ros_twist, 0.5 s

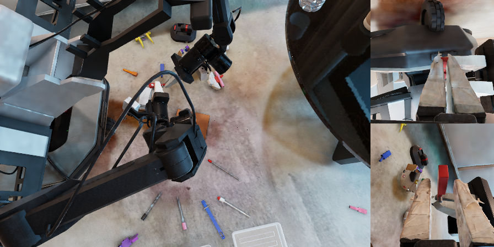R 201 81 243, -15 97 -22, 31 25 92, 22. L 237 104 232, -70 -38 -60, 38 -92 13, 7. Camera 298 -308 987, 0 33 -94, 100 0 0

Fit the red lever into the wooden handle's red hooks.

right_twist: {linear: {x: 0.005, y: -0.054, z: 0.012}, angular: {x: 0.01, y: 0.01, z: 0.01}}
right_gripper: {position: 0.023}
left_twist: {linear: {x: 0.000, y: 0.000, z: 0.000}, angular: {x: 0.00, y: 0.00, z: 0.00}}
left_gripper: {position: 0.000}
